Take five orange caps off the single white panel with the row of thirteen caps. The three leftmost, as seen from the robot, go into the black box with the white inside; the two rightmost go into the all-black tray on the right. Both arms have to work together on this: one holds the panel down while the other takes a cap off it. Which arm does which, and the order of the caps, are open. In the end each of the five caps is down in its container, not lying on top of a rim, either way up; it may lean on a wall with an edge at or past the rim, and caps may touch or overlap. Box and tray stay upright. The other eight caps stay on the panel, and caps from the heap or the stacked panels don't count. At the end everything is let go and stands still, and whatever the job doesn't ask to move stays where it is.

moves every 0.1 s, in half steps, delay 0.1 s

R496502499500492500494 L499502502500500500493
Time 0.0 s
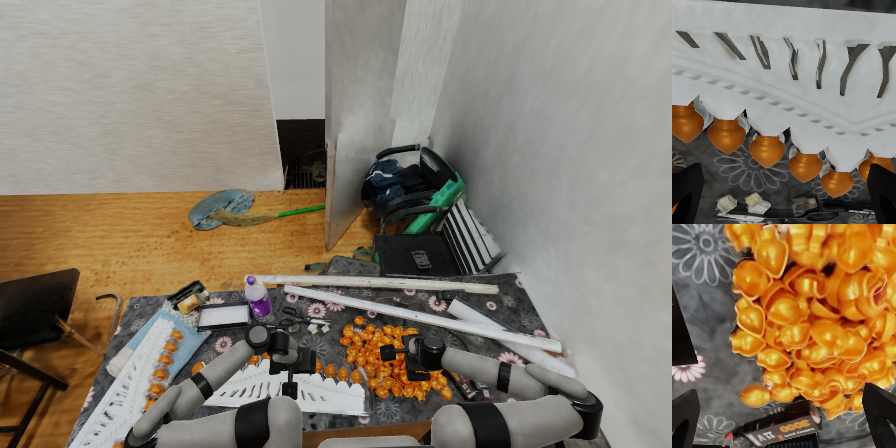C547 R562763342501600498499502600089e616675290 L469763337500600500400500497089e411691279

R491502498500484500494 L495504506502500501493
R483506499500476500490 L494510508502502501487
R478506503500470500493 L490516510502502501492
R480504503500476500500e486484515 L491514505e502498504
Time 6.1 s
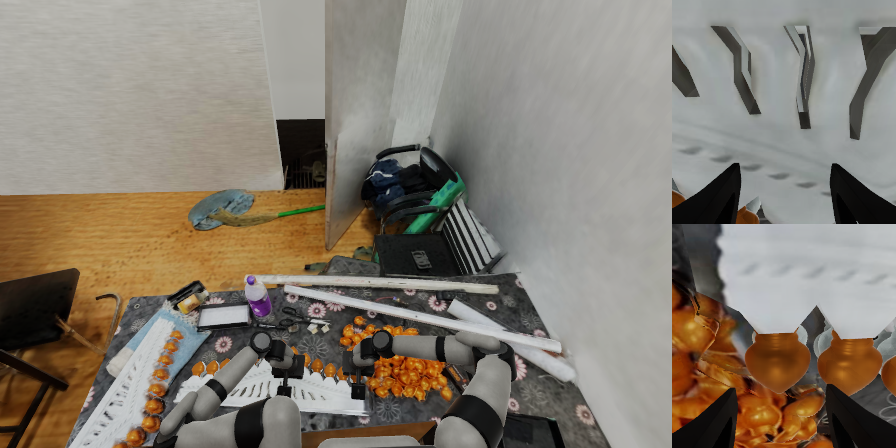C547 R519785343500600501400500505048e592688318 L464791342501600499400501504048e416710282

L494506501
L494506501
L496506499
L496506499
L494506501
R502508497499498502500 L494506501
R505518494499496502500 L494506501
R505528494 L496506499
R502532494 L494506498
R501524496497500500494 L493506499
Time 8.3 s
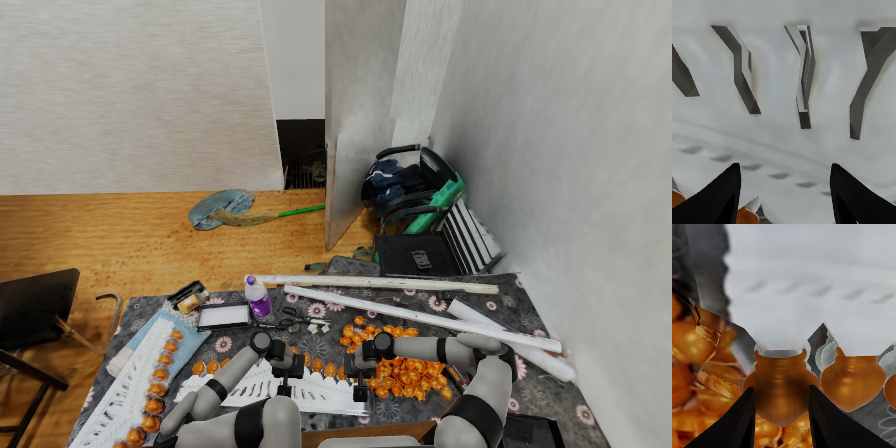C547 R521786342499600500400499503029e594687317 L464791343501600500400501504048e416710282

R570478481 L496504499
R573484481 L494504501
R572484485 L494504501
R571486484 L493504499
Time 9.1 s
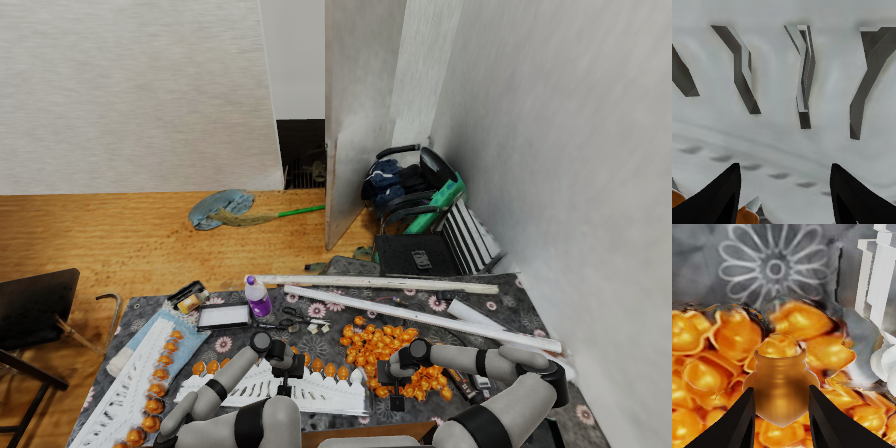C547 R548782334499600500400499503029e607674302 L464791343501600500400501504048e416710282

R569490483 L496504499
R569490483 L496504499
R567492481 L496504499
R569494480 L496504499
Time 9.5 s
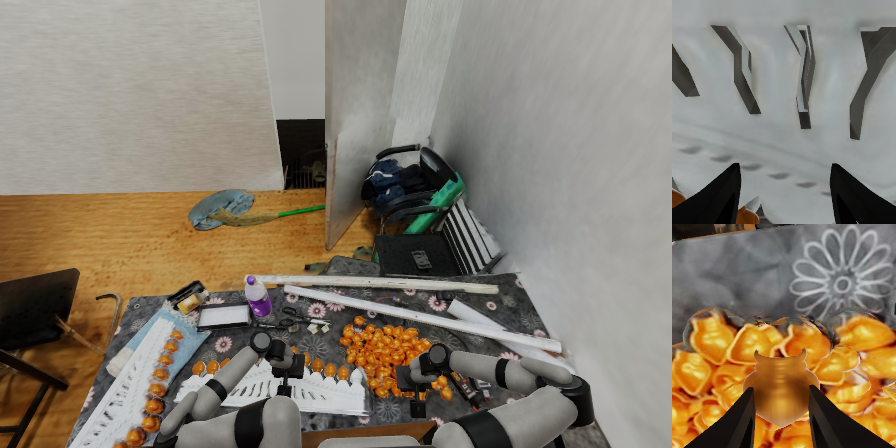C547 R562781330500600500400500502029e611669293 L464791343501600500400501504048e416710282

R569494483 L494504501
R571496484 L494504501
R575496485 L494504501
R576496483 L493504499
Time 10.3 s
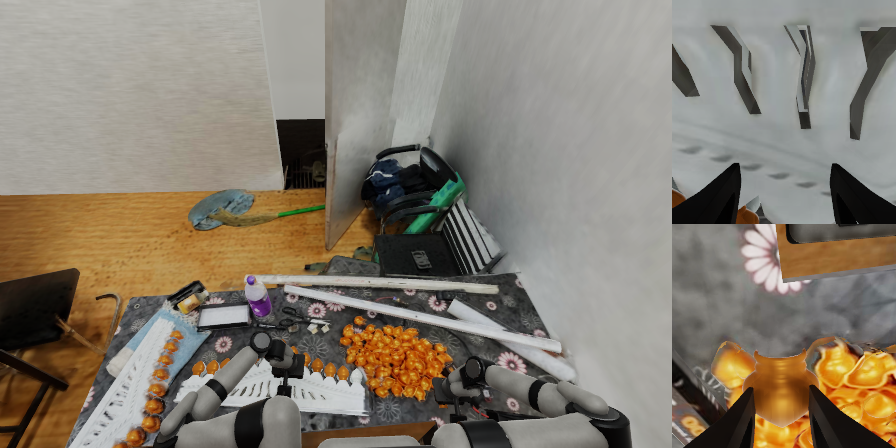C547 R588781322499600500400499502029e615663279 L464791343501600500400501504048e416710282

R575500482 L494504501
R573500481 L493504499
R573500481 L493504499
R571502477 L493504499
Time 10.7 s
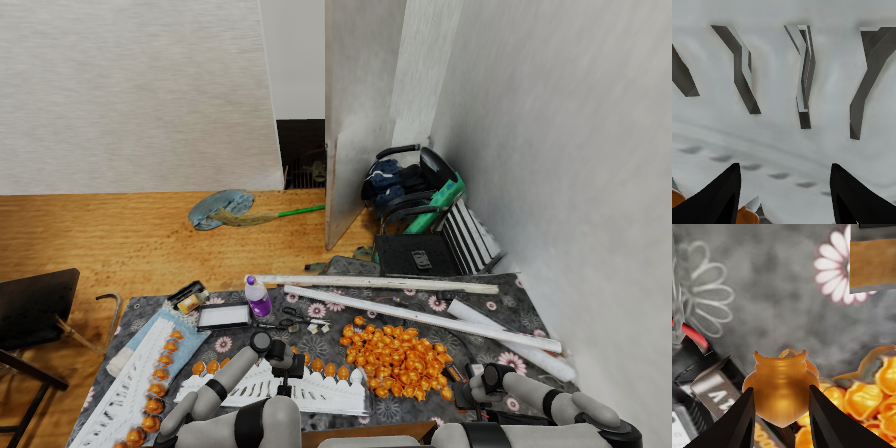C547 R603781319499600501400499502029e616661274 L464791343501600500400501504048e416710282

R572506475 L493504499
R571506474 L493504499
R571506474 L494504501
R571508477 L494504501
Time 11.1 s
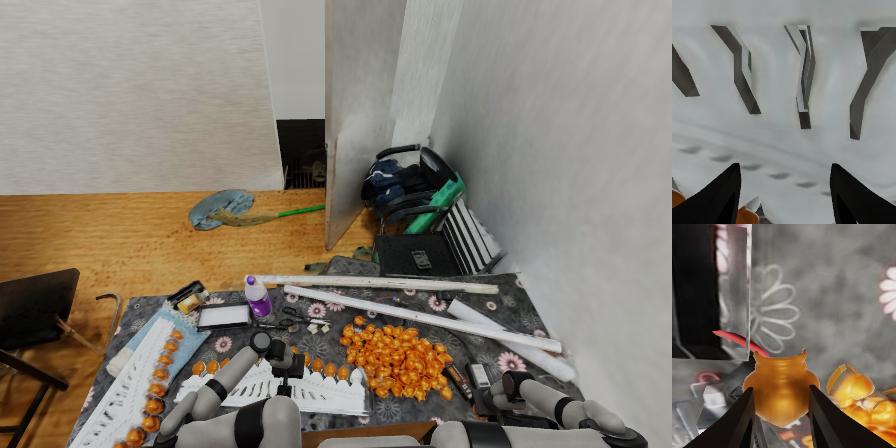C547 R617782314499600500400499501029e616661272 L464791343501600500400501504048e416710282

R570508475 L493504499
R570510475 L493504499
R570510475 L493504499
R568512477 L493504499
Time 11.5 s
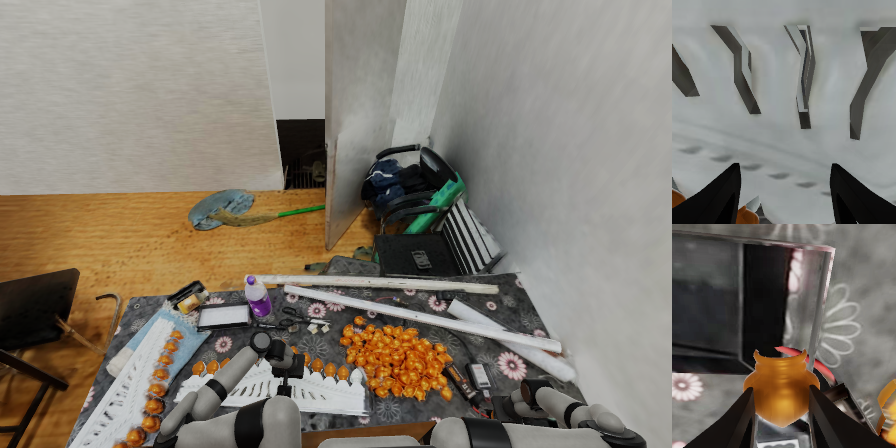C547 R631784310499600500400499502029e617662272 L464791343501600500400501504048e416710282

R560514481 L493504499
R551516484 L493504499
R541514489 L493504499
R534510496 L494504501
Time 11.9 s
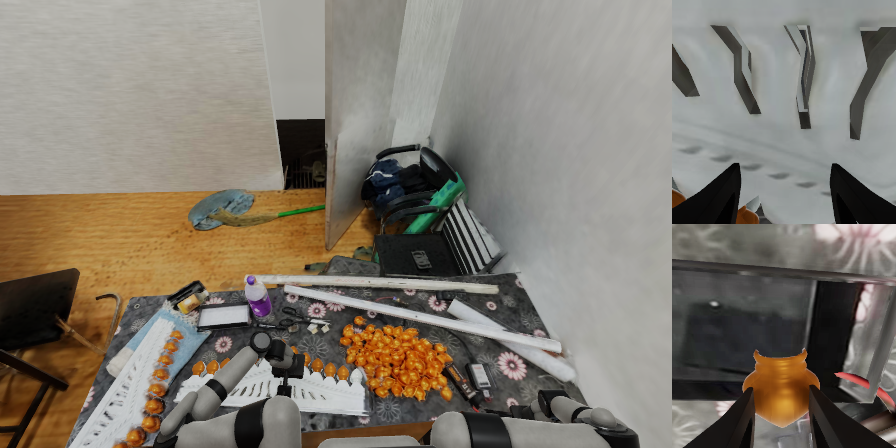C547 R643787304500600499400500503029e617665274 L464791343501600500400501504048e416710282

R528508496 L496504499
R514506501 L493504499
R509508502 L493504499
R509510505 L493504499
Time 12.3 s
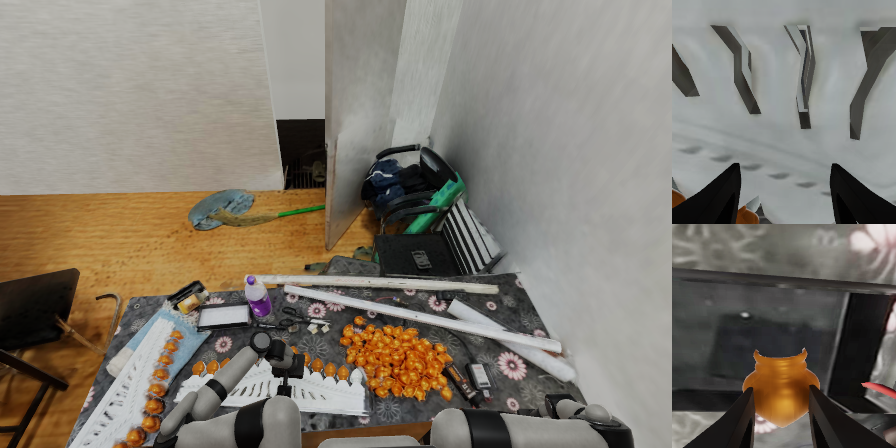C547 R648788303500600499400500503029e618668276 L464791343501600500400501504048e416710282

R512510504 L493504499
R509508502 L493504499
R508508503e505508496 L493504499
R508506503 L496504499
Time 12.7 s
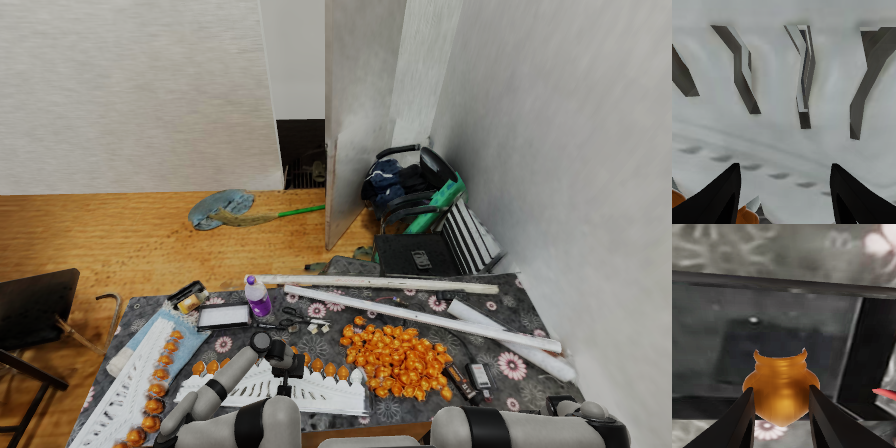C547 R650790303500600500400500502029e618669277 L464791343501600500400501504048e416710282

R506508489 L496504499
R505510481 L493504499
R505504494 L493504499
R504498501 L493504499
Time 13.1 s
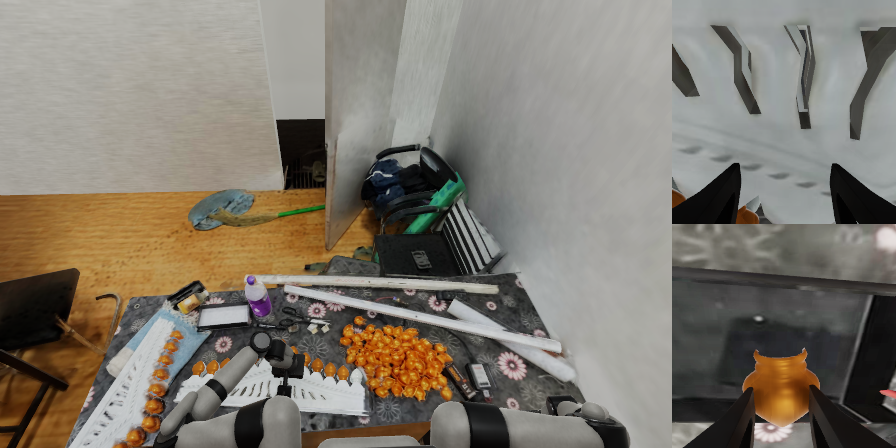C547 R651791303500600499400500503029e619671278 L464791343501600500400501504048e416710282

L496504499
L496504499
L493504499
L493504499
L493504499
L493504499
L496504499
L496504499
L493504499
L493504499
L493504499
R502522501 L493504499
R500544500 L494504501
R496548495 L496504499
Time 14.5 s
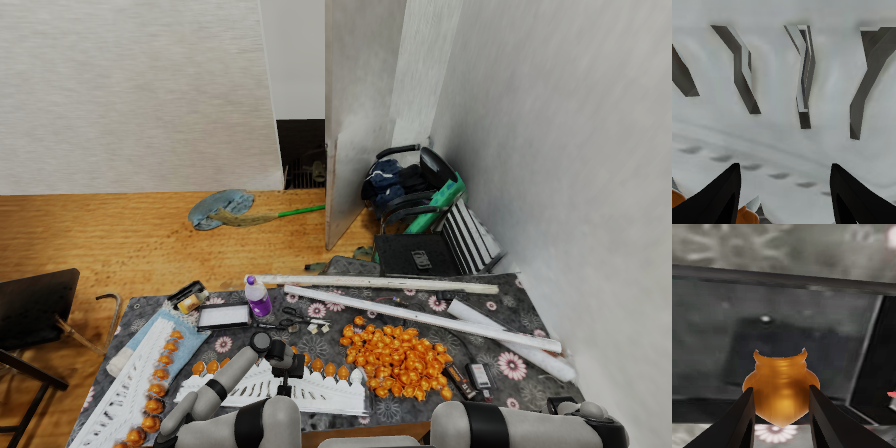C547 R652793303500600500400500502029e619672278 L464791343501600500400501504048e416710282

R494538498 L493504499
R502518501501502498520 L493504499
R503508500501502498520 L493504499
R503502500501502498513 L493504499
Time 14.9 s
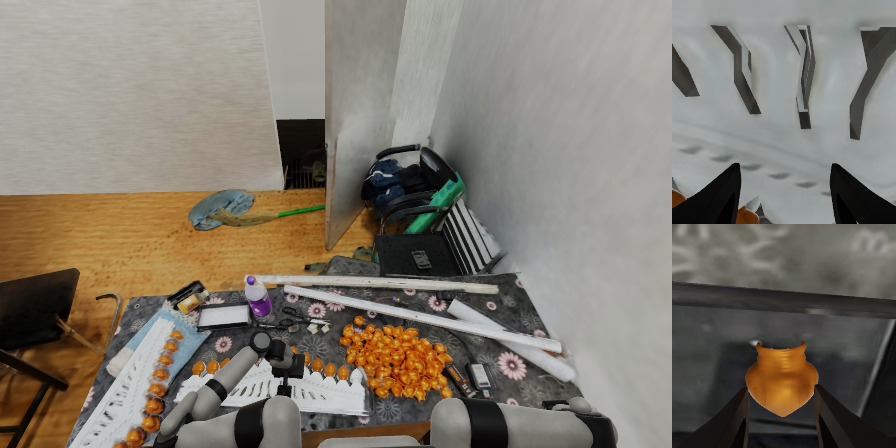C547 R651799303499600500400499502041e619677281 L464791343501600500400501504048e416710282

L494504501
L494504501
L493504499
L493504499
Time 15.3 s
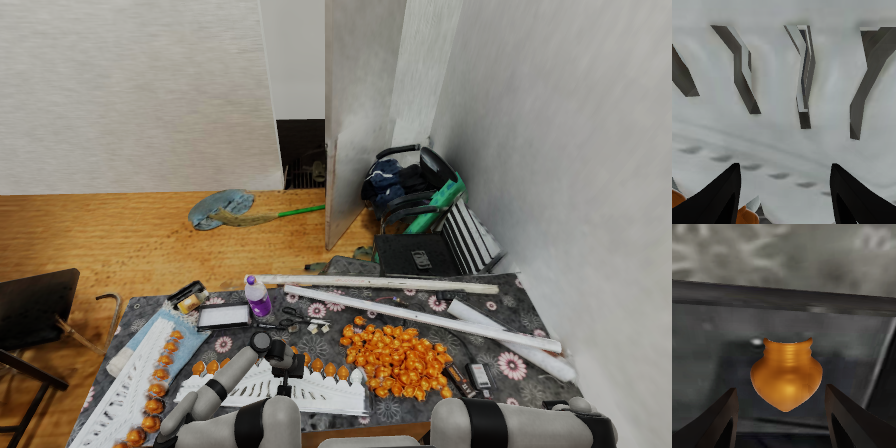C547 R651799303500600500400500502047e619677281 L464791343501600500400501504048e416710282

R500488500 L493504499
R500476500 L493504499
R491460505 L494504498
R480454507 L494504501
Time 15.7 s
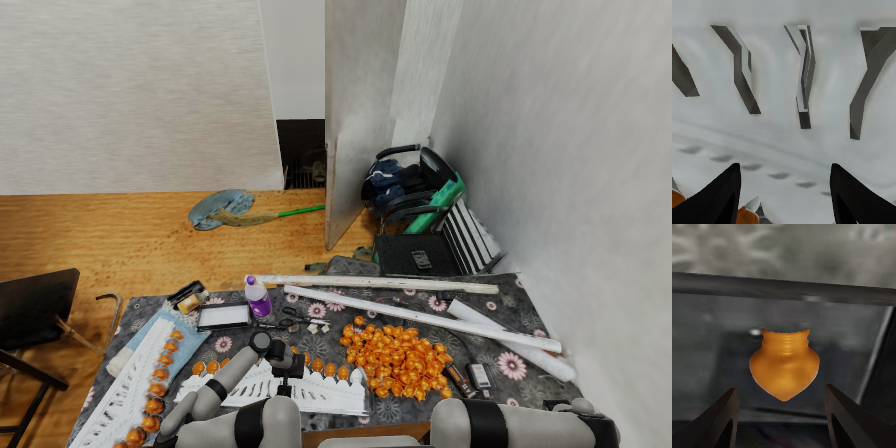C547 R650797304500600501400500503047e619675280 L464791343501600500400501504048e416710282

R459458514 L496504499
R447462520 L493504499
R439466521 L493504499
R437472520 L494504501
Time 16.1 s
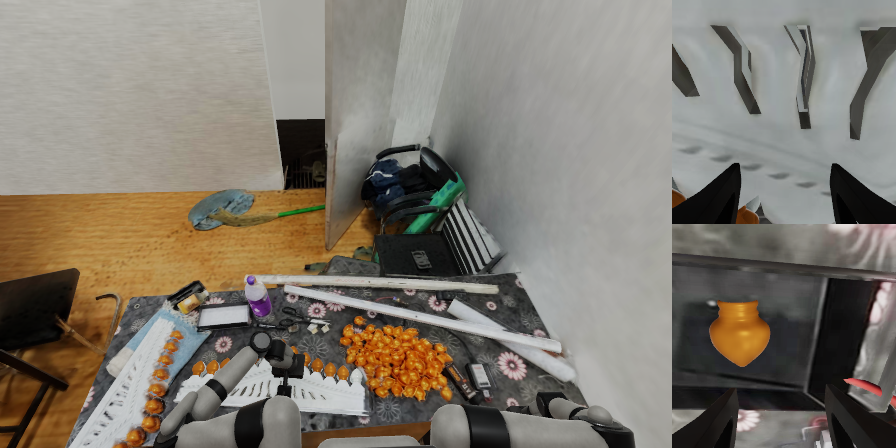C547 R641790306500600501400500502047e618667275 L464791343501600500400501504048e416710282

R436476521 L493504499
R434480520 L493504499
R434482520 L493504499
R433484519 L493504499
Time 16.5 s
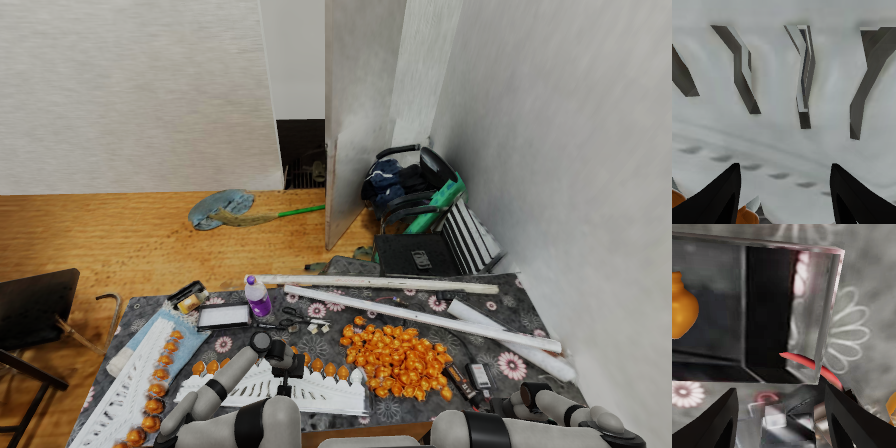C547 R628786311500600501400500503047e618663272 L464791343501600500400501504048e416710282

R433486519 L493504499
R431486517 L496504499
R430488519 L496504499
R427490519 L493504499
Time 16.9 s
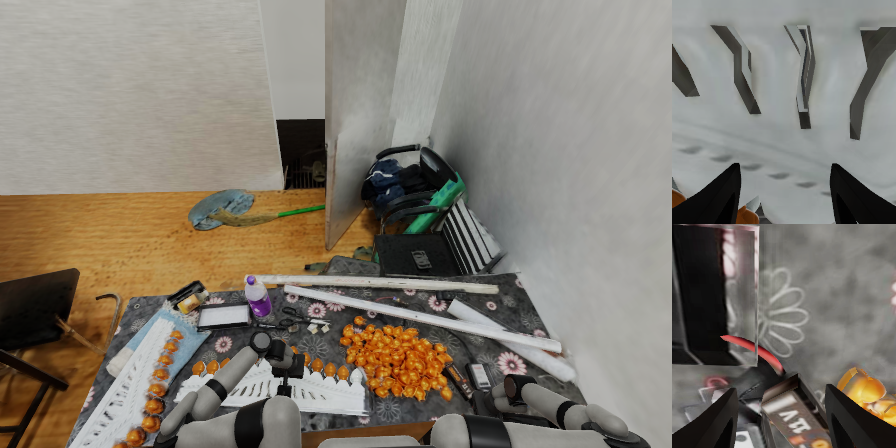C547 R615783314501600501400501504047e617662271 L464791343501600500400501504048e416710282

R427492522 L493504499
R426490521 L493504499
R426490521 L494504498
R426492524 L493504499
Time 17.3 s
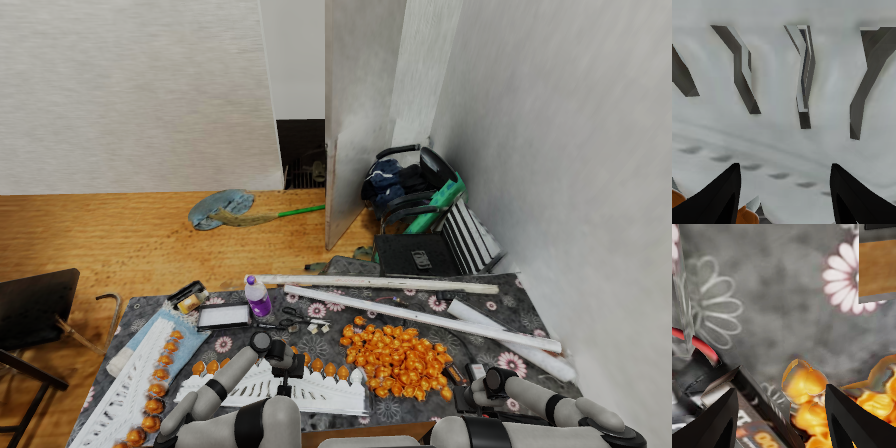C547 R601782317501600500400501504047e617662273 L464791343501600500400501504048e416710282

R426492527 L496504499
R425492528 L496504499
R425492528 L496504499
R424492527 L494504501
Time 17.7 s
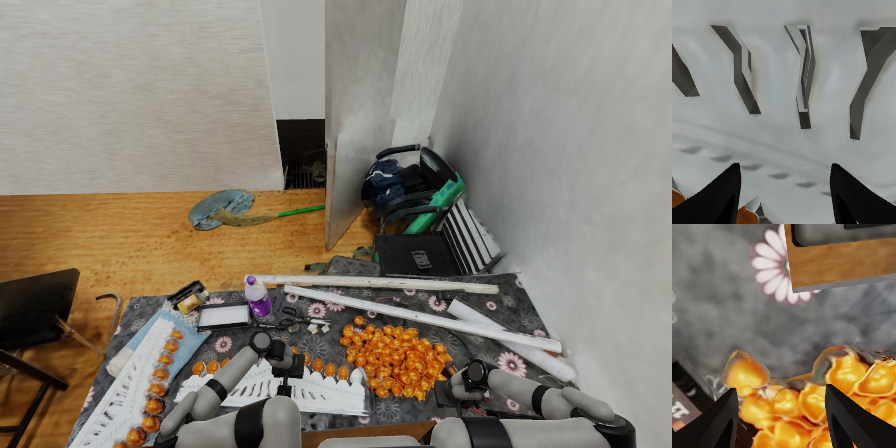C547 R587781321501600499400501504047e616664278 L464791343501600500400501504048e416710282

R423494524 L493504499
R423494524 L493504499
R424496523 L493504499
R424498520e496530538 L493504499
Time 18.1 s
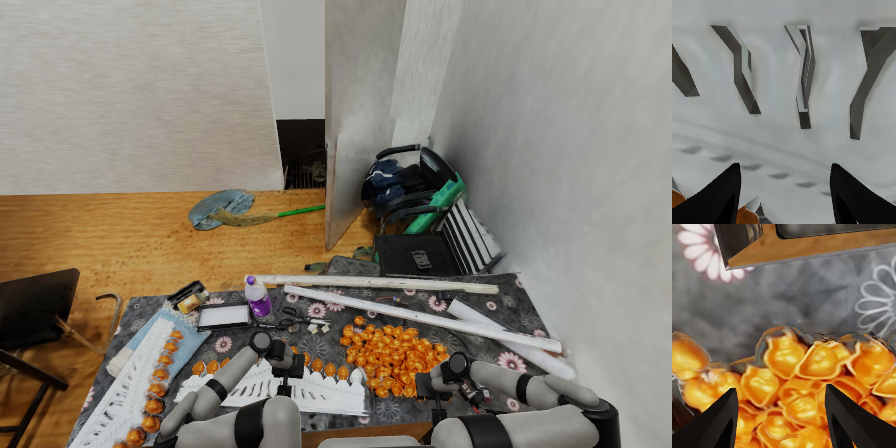C547 R573780326501600500400501504047e615667285 L464791343501600500400501504048e416710282

R423500519e495534539 L493504499
R422502513 L494504498
R423502511 L493504499
R422500516 L496504499
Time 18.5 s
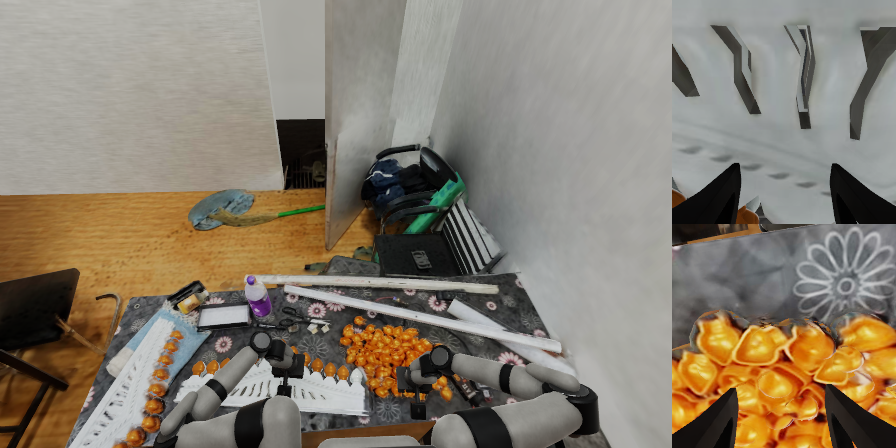C547 R559780330501600500400501504047e613673292 L464791343501600500400501504048e416710282

R421500520 L496504499
R423502519 L493504499
R425504518 L493504499
R429506521 L493504499
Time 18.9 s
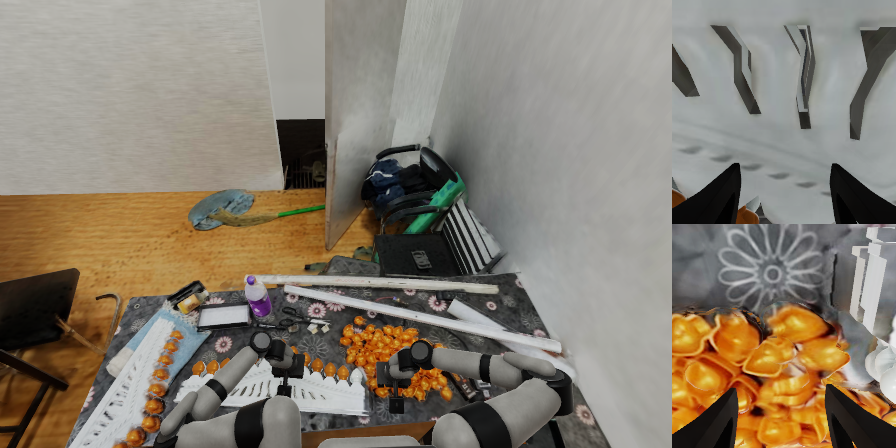C547 R543780334500600501400500503047e609679301 L464791343501600500400501504048e416710282

R428506518 L493504499
R428508518 L493504499
R427508519 L494504498
R427508519 L496504499
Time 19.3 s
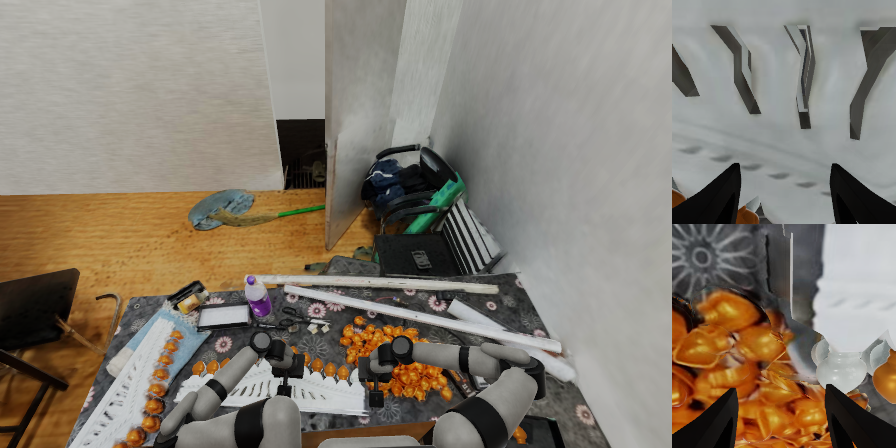C547 R530782338500600501400500503047e602686310 L464791343501600500400501504048e416710282

R431510517 L496504499
R439512514 L496504499
R450512512 L493504499
R460510509 L493504499
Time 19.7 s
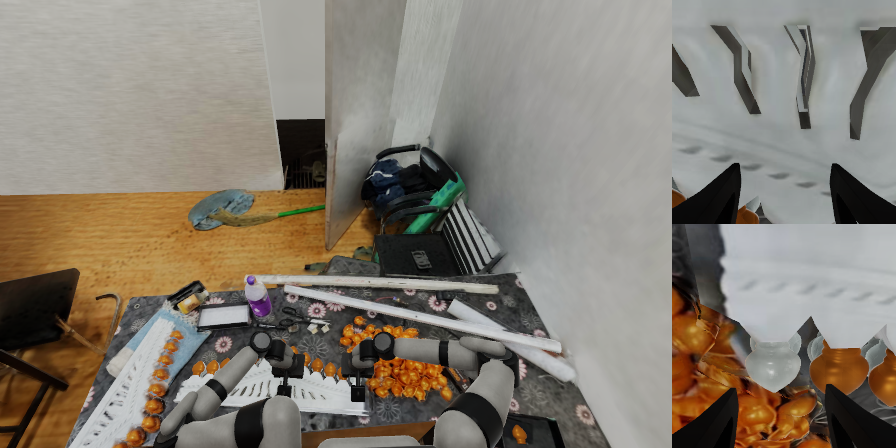C547 R517783342500600501400500502047e595692316 L464791343501600500400501504048e416710282

R468508508 L493504499
R482504504 L493504499
R486506505 L493504499
R489510507 L496504499
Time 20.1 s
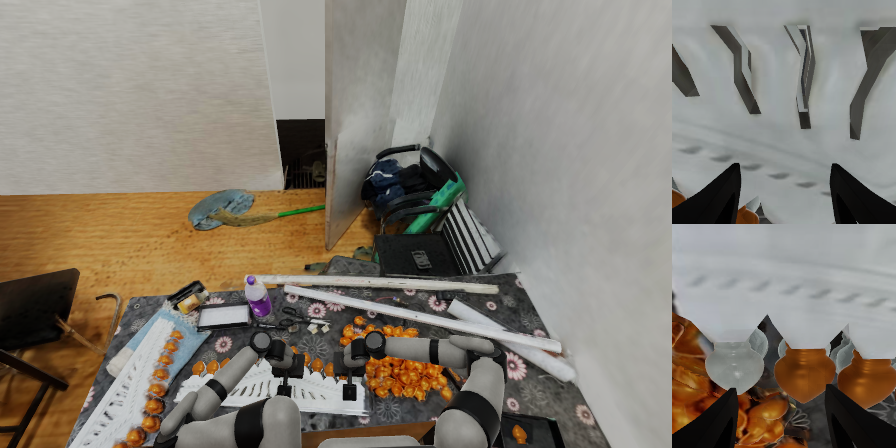C547 R512785343500600500400500502047e590695319 L464791343501600500400501504048e416710282

R488512506 L496504499
R489508504 L493504499
R489506507 L493504499
R491508508 L493504499
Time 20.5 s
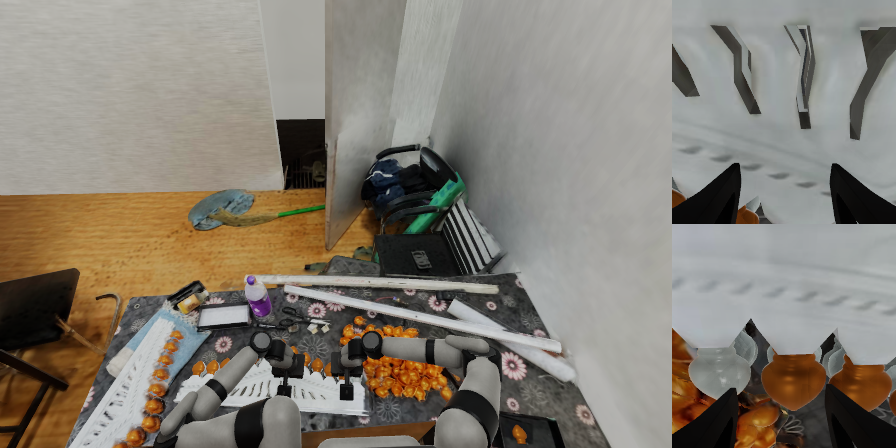C547 R510787343500600500400500502047e589697319 L464791343501600500400501504048e416710282

R492508507 L493504499
R491508505 L494504498
R495504506 L496504499
R499502504 L496504499
